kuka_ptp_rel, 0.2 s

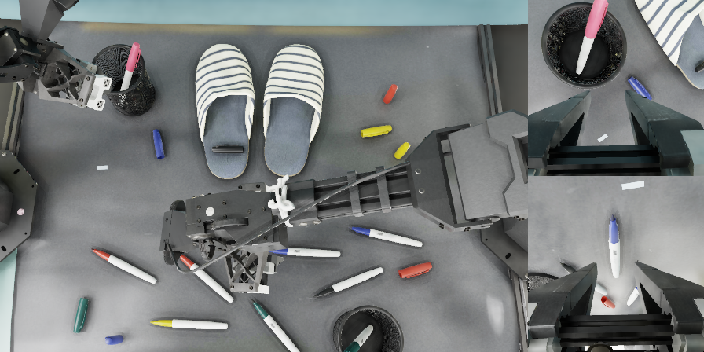R joints 6 40 -22 4 97 8, -58 -35 56, -2 -44 -90, 100 -5 0, 32. L joints 35 -29 50 5 41 -33, 169 241 149, 30 -34 -89, -46 -87 18, 30. Camera -159 -21 784, 28 1 -96, 2 -100 -1

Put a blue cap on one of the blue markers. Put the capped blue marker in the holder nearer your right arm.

R: GRIP(32.0)
L: PTP_REL {A1 -4.34, A2 4.17, A3 -1.23, A4 1.45, A5 1.00, A6 -12.71}
L: GRIP(32.2)
